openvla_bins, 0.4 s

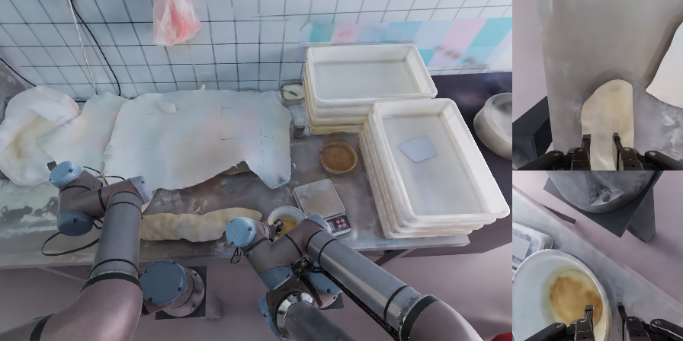R 61 231 998, 33 25 91, -71 71 6, 26. L -410 175 984, 29 54 79, -2 -82 57, 25. Camera 1041, -1 -50 -86

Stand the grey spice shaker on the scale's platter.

123 124 112 128 128 128 77 128 128 128 128 128 128 71
